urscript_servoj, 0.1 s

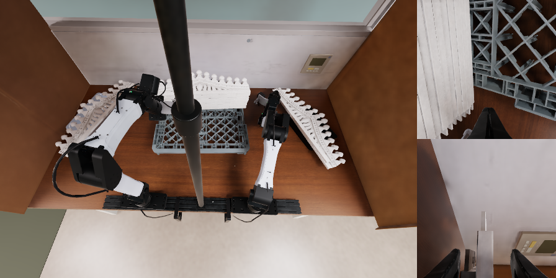R joints -12 158 100 57 10 -89, 664 -430 61, 92 -39 -3, 3 0 100, 40. L joints -10 84 76 -51 -2 76, 364 183 226, 51 -7 -86, -86 -8 -50, 0. Camera -145 -47 863, 50 2 -86, 5 -100 0
servoj([-0.2181, 2.7614, 1.7432, 0.9903, 0.1819, -1.5583]) # right
rq_move(146) # right
servoj([-0.1700, 1.4675, 1.3332, -0.8926, -0.0302, 1.3225]) # left
rq_move(255) # left

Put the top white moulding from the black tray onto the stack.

servoj([-0.2176, 2.7552, 1.7254, 0.9999, 0.1763, -1.5511]) # right
